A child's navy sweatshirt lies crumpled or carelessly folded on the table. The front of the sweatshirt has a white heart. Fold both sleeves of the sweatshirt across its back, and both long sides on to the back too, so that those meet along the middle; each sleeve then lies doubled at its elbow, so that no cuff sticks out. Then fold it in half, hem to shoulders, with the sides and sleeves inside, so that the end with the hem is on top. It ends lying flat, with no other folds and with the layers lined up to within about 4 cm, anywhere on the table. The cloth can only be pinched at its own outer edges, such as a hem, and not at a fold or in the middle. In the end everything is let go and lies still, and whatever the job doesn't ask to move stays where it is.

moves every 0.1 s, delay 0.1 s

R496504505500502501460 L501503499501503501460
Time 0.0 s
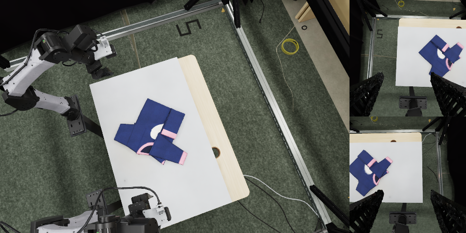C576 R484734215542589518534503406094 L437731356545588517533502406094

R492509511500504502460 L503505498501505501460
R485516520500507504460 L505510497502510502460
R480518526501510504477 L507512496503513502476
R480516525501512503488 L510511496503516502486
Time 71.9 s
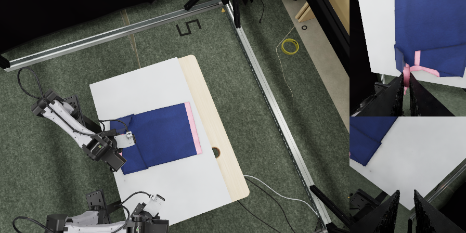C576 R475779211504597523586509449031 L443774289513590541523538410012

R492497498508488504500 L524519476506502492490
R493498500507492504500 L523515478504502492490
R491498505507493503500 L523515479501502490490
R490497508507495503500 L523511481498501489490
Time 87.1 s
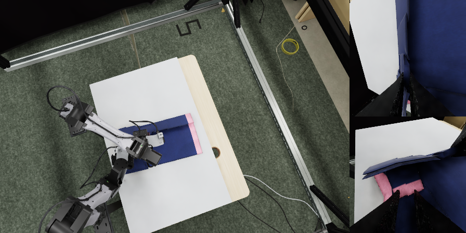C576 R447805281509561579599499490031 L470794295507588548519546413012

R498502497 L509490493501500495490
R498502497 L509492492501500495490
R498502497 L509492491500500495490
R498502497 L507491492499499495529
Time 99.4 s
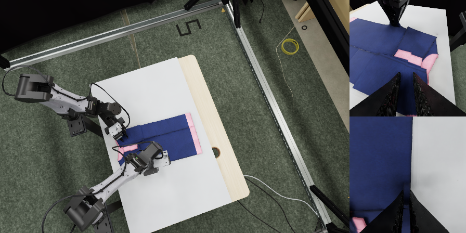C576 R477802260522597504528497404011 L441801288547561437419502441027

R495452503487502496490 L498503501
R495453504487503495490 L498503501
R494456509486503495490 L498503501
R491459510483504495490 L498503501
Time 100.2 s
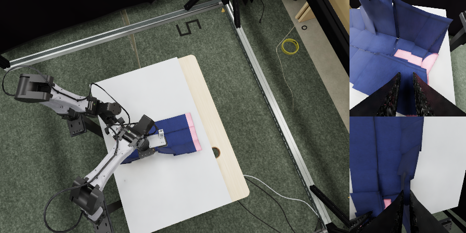C576 R474783274528595485529477407011 L441801288547561437419502441027

R490490517488503495490 L498503501
R490496514490504495490 L498503501
R492498514492504495490 L498502501
R493501512493503495490 L498502501
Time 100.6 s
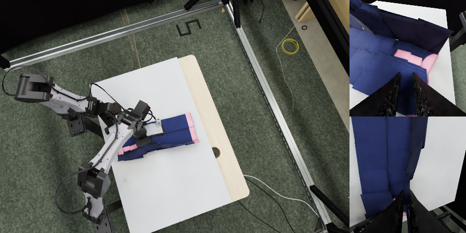C576 R471785285529593476529468410011 L441801288547562437419502441027

R494501507494503495490 L498502501
R497499505495502495490 L498501501
R497498505496502495490 L498501501
R498495504497501495490 L498501501
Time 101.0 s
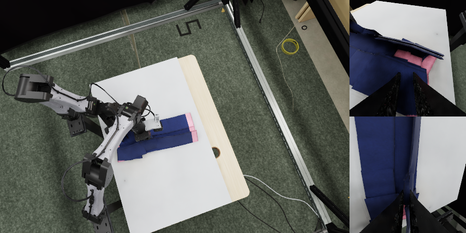C576 R469790288529592472528464411011 L441801288547562437419502441027

R498493503497501495490 L498501501
R499492502497501495490
R499492502497501495490 L498500501
R498494501497501496490
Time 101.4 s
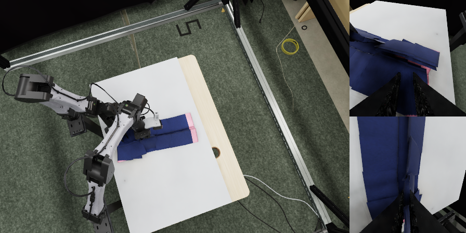C576 R469792291530591471527463411011 L441801288547562437419502441027

R497495501497501496490
R497496501497501497490
R497495500498501498530
R497494500499501498530
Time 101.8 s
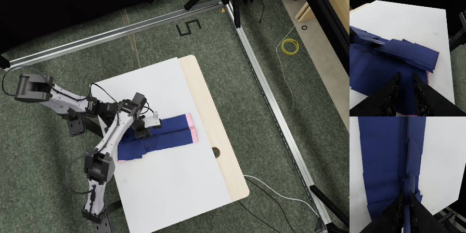C576 R469793291532590469526461412015 L441801288547562437419502441027

R497493500499501498522
R497492500
R497491500
R497491500
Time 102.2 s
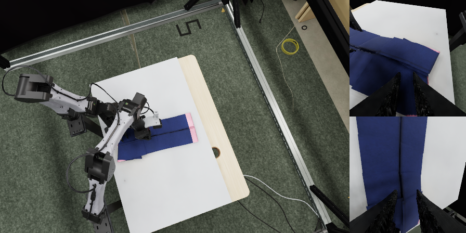C576 R469794291532589469526460412040 L441801288547562437419502441027

R498491500
R499492498
R500494496
R501496496
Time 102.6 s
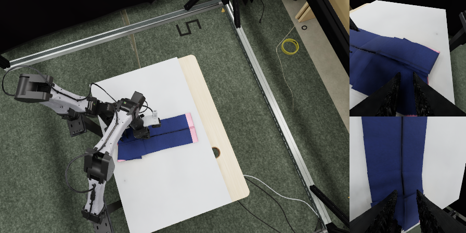C576 R468792292532590469525461412040 L441801288547562437419502441027

R501496497
R502497498
R501497500
R501498500
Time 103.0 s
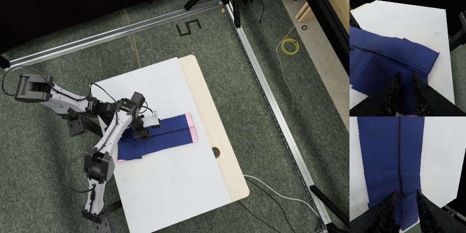C576 R468792291533589468525459412040 L441801288547562437419502441027

R501498500
R500498501
R500498501
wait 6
R503492498 L499494501
R507486496 L499489501
R515479493503496500492 L499477501
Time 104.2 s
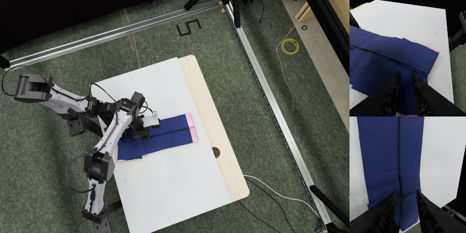C576 R468792291533589468525459412040 L440801288547562437419501441027

R522474491504492501492 L502464501
R531478493507486501500 L500455509
R536488497510481501500 L501446515497502494500
R536501504511477501500 L514450523494508489493
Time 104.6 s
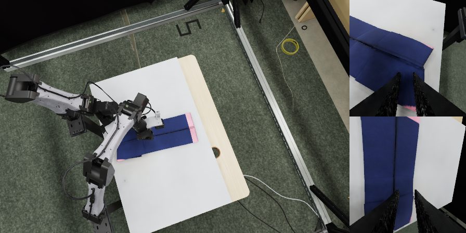C576 R474785288534590473531462413033 L435798291541570441421495439027

R536508512513474501500 L524456524490515486493
R534509518515474501500 L537466517488521484500
R532506520516475501500 L546470510486525481500
R528502521516478501500 L550469505487525477500
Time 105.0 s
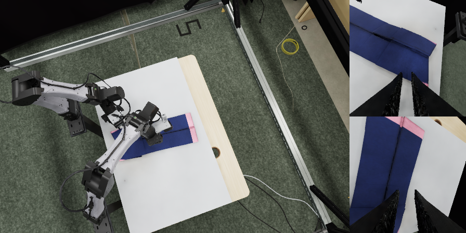C576 R485787286536592485549468419033 L438796302534569437419487442020

R528500521516478500500 L554469506486525475500
R528500521516477500500 L555470509486523475500
R524500518515479500500 L550472509487520477500
R528499519516477500500 L541472507488516479500
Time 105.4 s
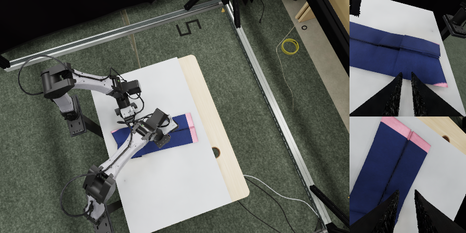C576 R493789287535594500564476427033 L450796306523561424408488462020

R530499520518475500500 L534472505488513482500
R534498521519473500500 L527473502489508484500
R536499521520471500500 L522474501491504485500
R535500522520470500500 L516474500492501486500
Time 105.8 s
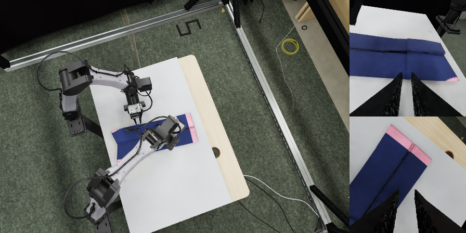C576 R503790287531594515577485438033 L456796308515556419404491475020

R534503525520468500500 L518475501493500486500
R535506527520468499500 L520475501493499486500
R535508527520468500500 L521475502493498487500
R534509526520468500500 L520477502494498488500
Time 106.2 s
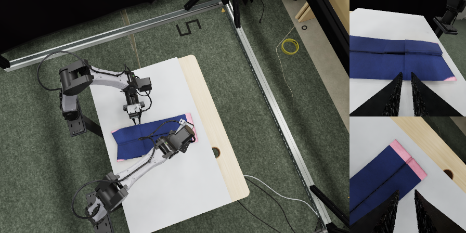C576 R514791289522592533590494456033 L455795308515554418403492477020

R531507524519469500500 L517481501495499490500
R518506519515475501500 L511486499496499492500
R509510518512479502500 L507491499498500494500
R503514518511482503500 L504495500499500496500
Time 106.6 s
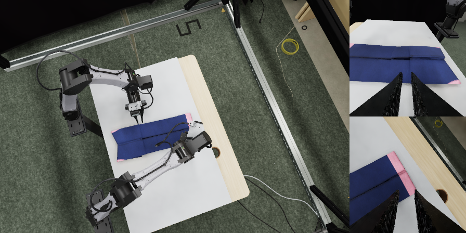C576 R526792293513586549597497478033 L459790308520549415403498476020

R505516518510485503500 L503497501500500497500
R503517516509487503500 L503498501
R503515511508490503500 L502499501
R502513510508492502500
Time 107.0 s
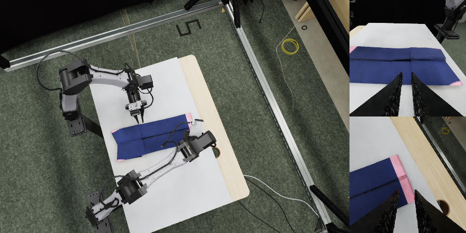C576 R527794297508585553599499487033 L460790308521548415403499476020

R502513511507494502500
R503514512507494502500
R503516514507495502500
R501515512507495502500
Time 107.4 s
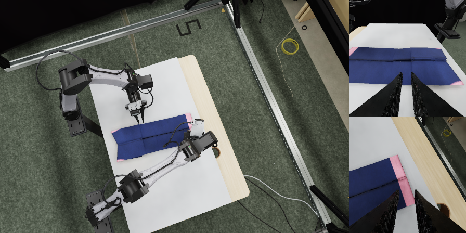C576 R528796298506584554599499490033 L460790308521548415403501476020

R500513510507495502500
R501510510507496502500
R500510510507496502500
R501509510506496502500
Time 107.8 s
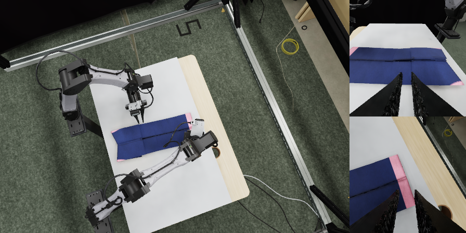C576 R528797298505584554600500490033 L460790308521548415403501476020

R501510510506496502500
R501508509506496501500
R500504506505497500500
R502498504504498499500
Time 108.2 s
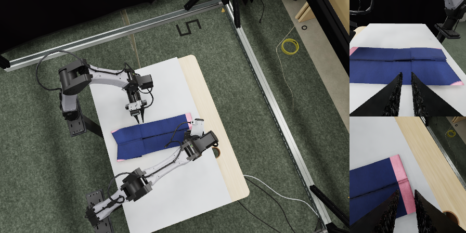C576 R528800300502582557600502493033 L460790308521548415403501476020

R502498502
hold
R501501498
R500502498
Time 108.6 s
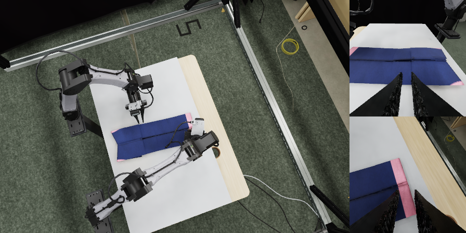C576 R528799301502580559600502495033 L460790308521548415403501476020

R500502498
hold
R499502499
hold
R499502499
hold
R499502499
R499506503499500499500 L501502496
R499510507 L502504492
R500516514499499497500 L503510486
R502521518499499495500 L502516481
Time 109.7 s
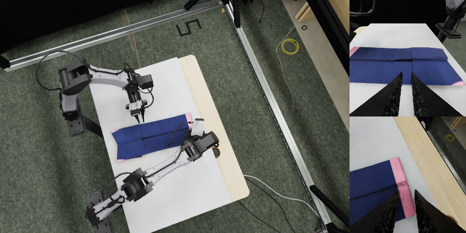C576 R529800301502580559600501495033 L461790308523548415403502475020

R501521517499499496500 L499524481
R500516514499499497500 L498527486
R501510509 L499528493
R503507505 L497528495499499503500
